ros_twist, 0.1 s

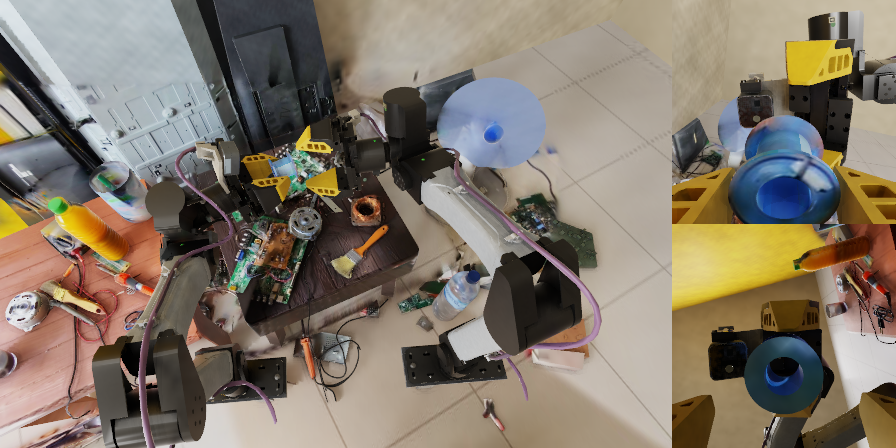R 304 40 320, -2 99 -11, -22 -11 -97, 77. L 297 93 314, 38 -92 10, -91 -35 23, 48. Camera -97 14 843, 47 -2 -88, -8 -100 -2

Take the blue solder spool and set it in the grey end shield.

right_twist: {linear: {x: -0.001, y: 0.016, z: -0.003}, angular: {x: 0.00, y: 0.00, z: 0.00}}
right_gripper: {position: 0.078}
left_twist: {linear: {x: 0.000, y: 0.000, z: 0.000}, angular: {x: 0.00, y: 0.00, z: 0.00}}
left_gripper: {position: 0.006}
